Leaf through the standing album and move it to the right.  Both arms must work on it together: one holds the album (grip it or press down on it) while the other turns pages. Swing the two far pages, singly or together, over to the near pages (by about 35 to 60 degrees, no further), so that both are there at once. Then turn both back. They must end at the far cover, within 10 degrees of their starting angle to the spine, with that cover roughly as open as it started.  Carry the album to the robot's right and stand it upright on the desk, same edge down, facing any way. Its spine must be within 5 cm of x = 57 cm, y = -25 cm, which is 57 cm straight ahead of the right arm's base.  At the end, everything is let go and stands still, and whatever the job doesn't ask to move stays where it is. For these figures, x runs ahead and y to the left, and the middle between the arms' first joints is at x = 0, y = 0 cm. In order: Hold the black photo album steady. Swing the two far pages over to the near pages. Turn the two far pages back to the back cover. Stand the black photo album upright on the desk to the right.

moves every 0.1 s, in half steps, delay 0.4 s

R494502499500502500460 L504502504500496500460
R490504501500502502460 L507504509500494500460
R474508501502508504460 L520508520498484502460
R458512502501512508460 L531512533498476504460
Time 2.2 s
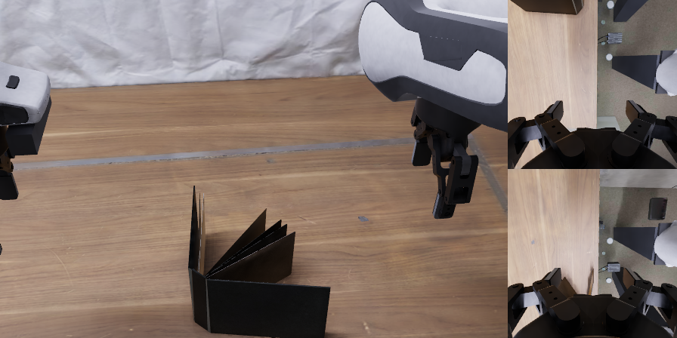C541 R555633390501600500508500400085e564550271 L428636378499600498509498400085e440548262

R435520503503518512460 L549520553494464503460
R419530504505522515464 L561528569492454503460
R438530502503518510474 L548526557492464501460
R434534501503518510484 L550530563492462501463
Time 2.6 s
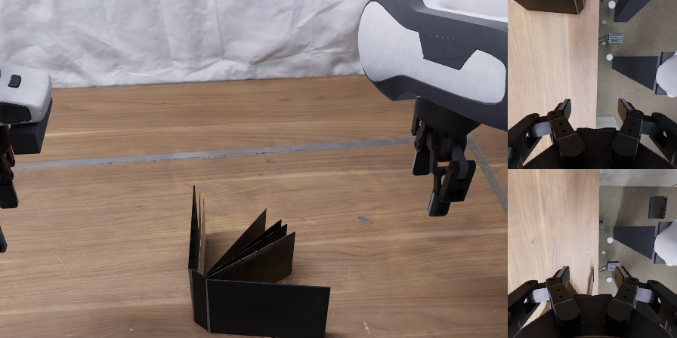C541 R554633390500600500507500400058e564550271 L429636378498600498512498401060e440548263

R429536503503522512493 L551532570492456501472
R443530504503518510500 L540524556494464501481
R438534502503520512500 L548526561492460501489
R429536503503522512500 L553530568492456501500
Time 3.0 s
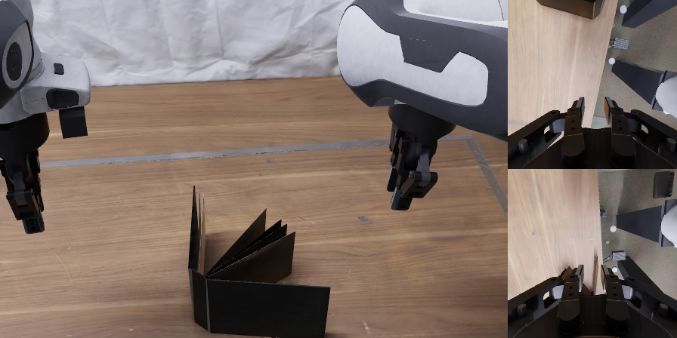C541 R545635390494600502499502400021e564550272 L436638385495600496529497404024e441545271

R441530502501518510500 L543524555494464499500
R436534501501518510500 L548530561494460501500
R429538503503522512500 L553534568492456501499
R443532504501518510500 L543528555494464499499
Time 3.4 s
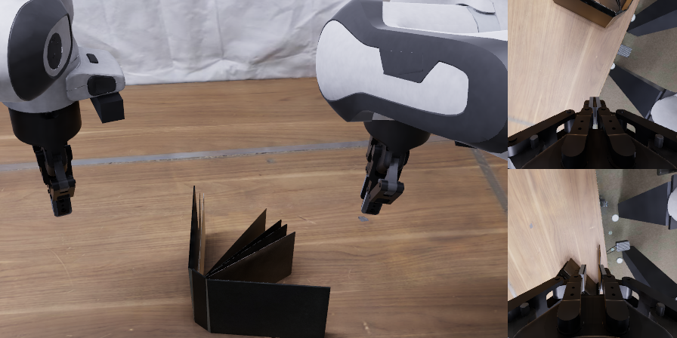C541 R537637391489599504492503400018e564549272 L441641391494600493543496410001e442542280

R438538502501520512500 L550532563494460501499
R431540503503522514500 L553534568494456501499
R443534502503518510500 L540528556494464501499
R438538500501518510500 L546532563494462503499
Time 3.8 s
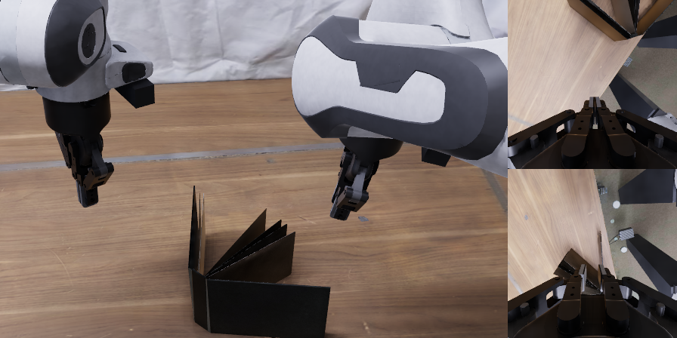C541 R527641391483598507482504402018e564549274 L449644399494599490561496421001e442541292

R432540501501522512500 L547536567491458505499
R443534502501518510500 L536530556493466505499
R438540502501520510500 L542534561491462505499
R431544503503522512500 L546538565491458507499
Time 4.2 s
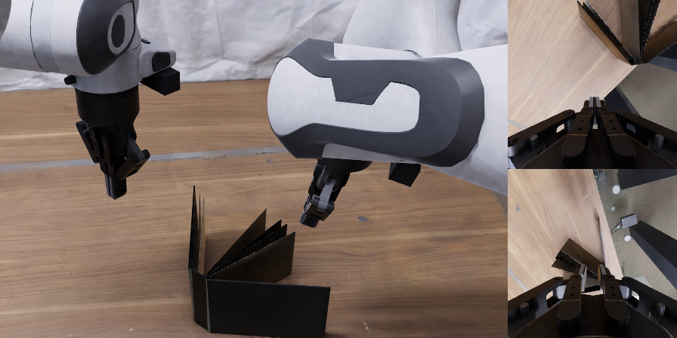C541 R519644391478597510473504404018e564548276 L456647406495599487575494434001e442541304

R443538502501518510500 L535530554491466507499
R440544500501520510500 L542536557489464507499
R436546501501522512500 L550540561489460507499
R445540502501518510500 L541532550491466507499
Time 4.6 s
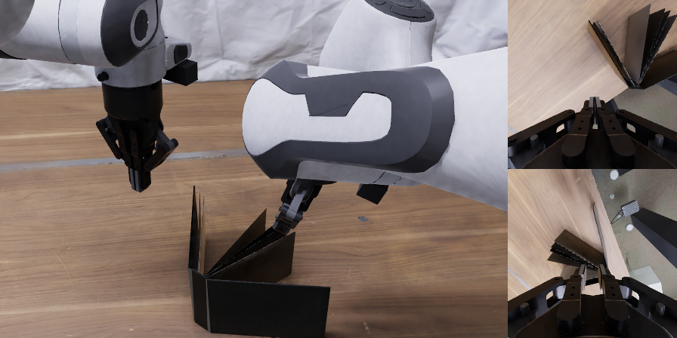C541 R510647392473595514465504406018e564546279 L463651413497599484586494449001e441543314

R440546500501518510500 L549538555489464509499
R436550501501520512500 L550542557489460509499
R446544500501518510500 L543536551491468507499
R446548500501518508500 L541540552491468507499
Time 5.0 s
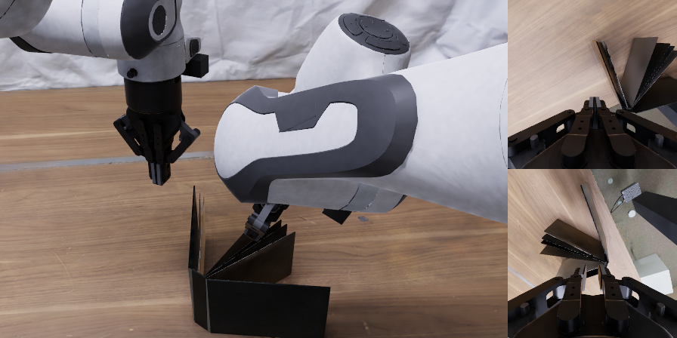C541 R501651392469593518457503410018e563544284 L468655421499598482594495466001e440546325

R452546501501518508500 L535538548491470507499
R451544503501516508500 L531536545491472509499
R464536502499512506500 L521528534493480507499
R467532505500510504500e467496549 L517526530493484507499
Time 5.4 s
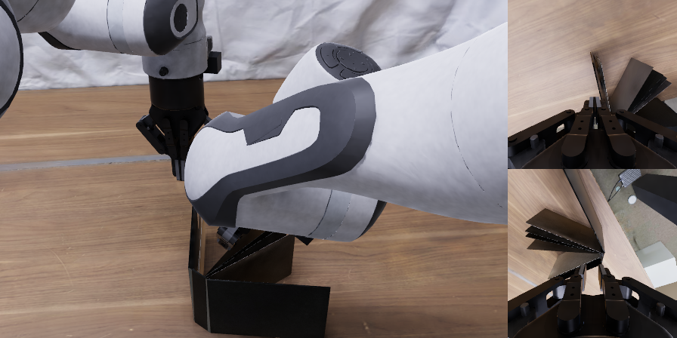C541 R493656392465591521450501413018e561542291 L476659427501598479598495482001e440551336

R471528507500510504500e467496545 L513524526493484507499
R473526509502508504500 L512522523495486508499
R477524510 L512522521495488508499
R481524510 L508520519495490508499
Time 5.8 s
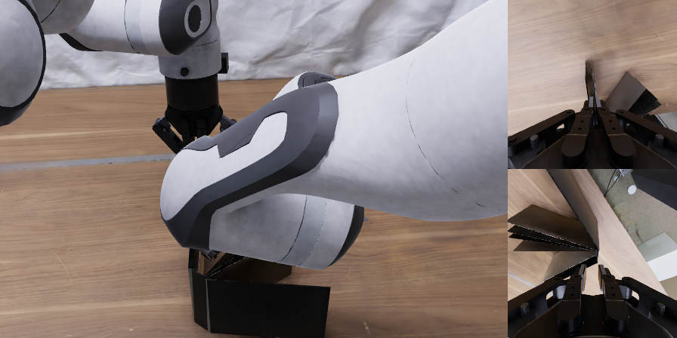C541 R488660392463590524445500417018e559541298 L480663432502597477600496494001e440555343

R481524508502502500500 L507520515495492508499
R481524506 L505522515497492506499
R483526506502502502500 L505524513497492506499
R485524507 L503520512497494506499
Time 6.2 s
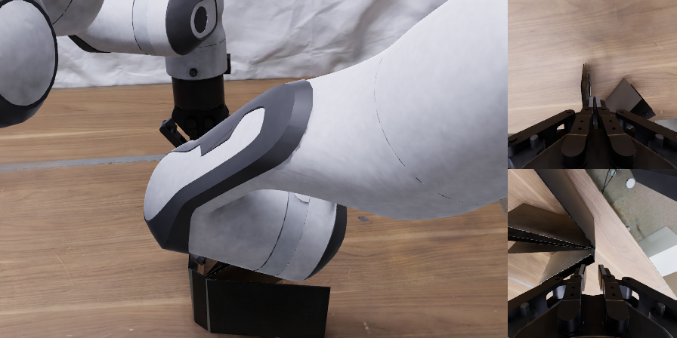C541 R485663392462589526441498419018e556541302 L482666435503597476600497501001e441558347

R489518507 L501516510497496506499
R493514509 L501512510497498506499
R497510510 L499510508
R497508508 L499508506
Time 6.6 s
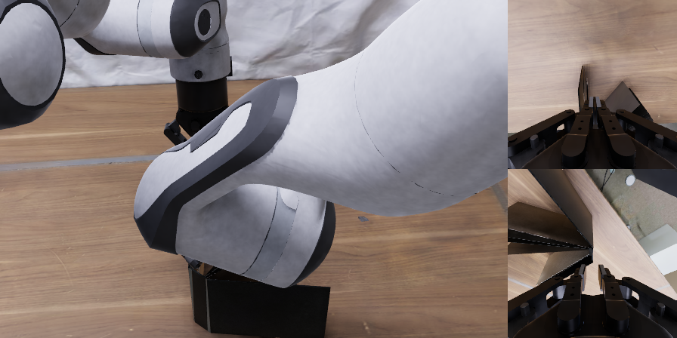C541 R483665392461588526440497420018e554541305 L483668436503597475600498505001e442559349

R497508508 L497508506499498506499
R497508506 L498508504499498506499
R497508506 L496508504499498506499
R497508506 L496508504
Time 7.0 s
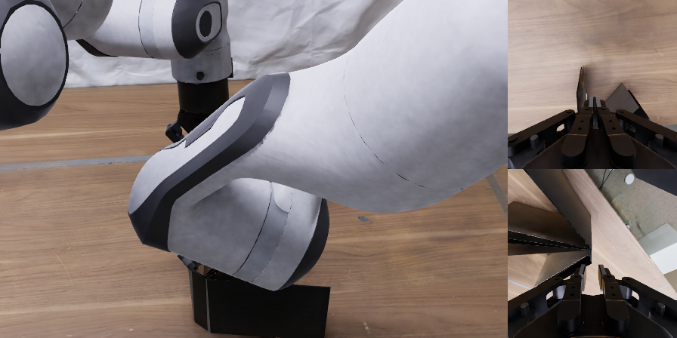C541 R482666392461588526440497420018e553541307 L484669437504597474600498505001e442560350

R497508506 L496508504
R497508506 L498508504
R497508506 L498508504
R497508506 L500506504
R500504504 L500506504
L498506504
L498506504
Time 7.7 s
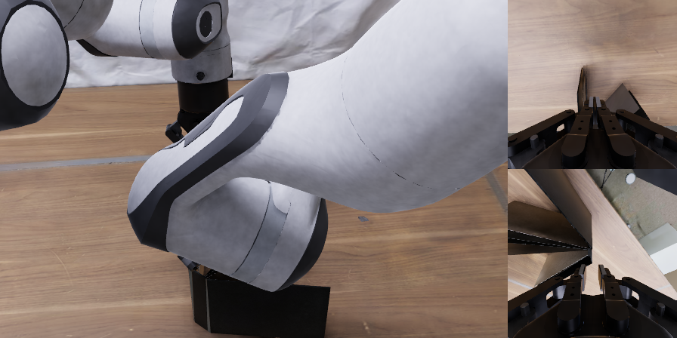C541 R482666392461588527440497420018e553541308 L484669437503597475600498506001e442560350

L498506504
L500506504
L500506504
L500504504
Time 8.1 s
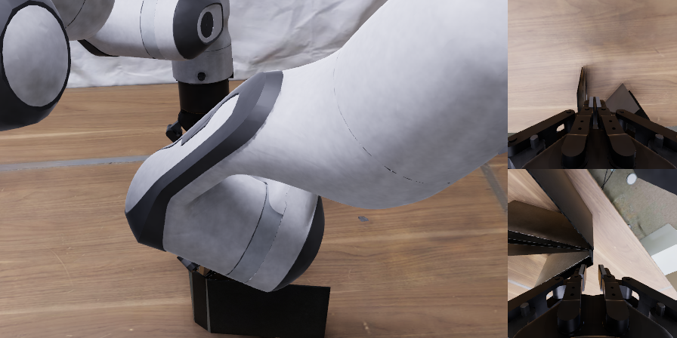C541 R482667393461588527440498420018e552541309 L484669437503597475600499506001e442560350

L500504502
hold
hold
hold
hold
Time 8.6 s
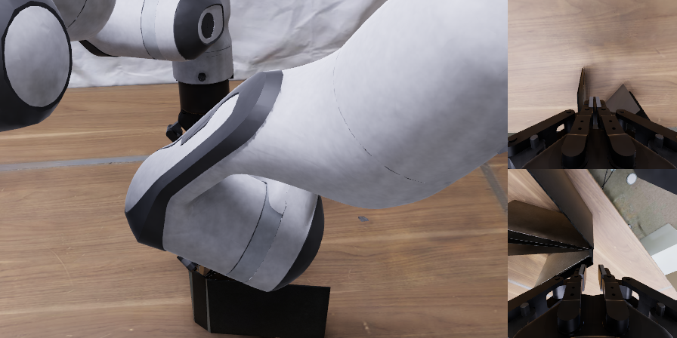C541 R482667393461588527440498420018e552541309 L484669437502597475600499506001e442561350

hold
hold
hold
hold
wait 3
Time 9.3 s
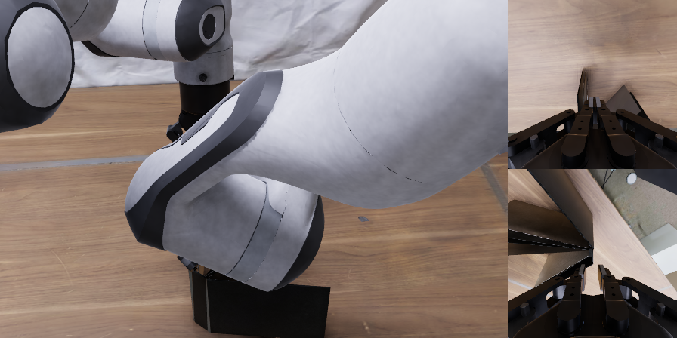C541 R482667393461588527440498420018e552541309 L484670437502597474600500506001e442561350

hold
R502506496 L498504498
R502512496 L498508496
R502522496 L499516494
R500532496 L499524492
R500540500 L499528494
R498546504 L499530494
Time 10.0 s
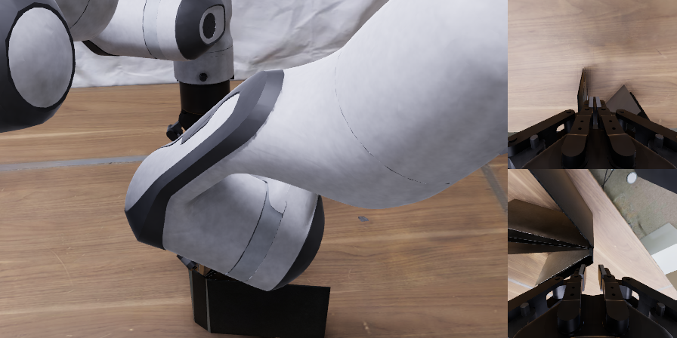C541 R482667393461588527440498420018e552541309 L484670437501597474600500506001e443561351

R495538510 L498524496
R493530513 L500518498
R490520515 L500512500
R491514513 L500508500
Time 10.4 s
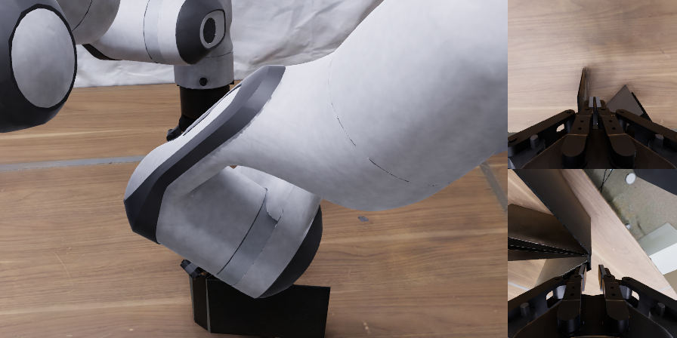C541 R483670391460588527440497420018e551541311 L483672437501596473600501506001e443562351

R491510511 L500506500
R493508511 L498506500
R493508511500500498482 L492506499504500498540
R493508511500500498482 L486504497502500498540
